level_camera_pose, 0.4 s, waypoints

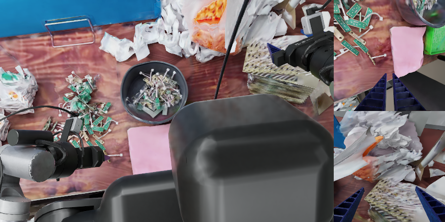R 328 817 444, -31 59 74, 92 -1 40, 103. L -178 952 134, 46 86 20, 88 -48 4, 14. Camera 1049, 0 96 28, 100 0 0
R582704361469559574592499540103 L456738284546586520588452504014

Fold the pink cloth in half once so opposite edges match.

L467745279551586508585448512013
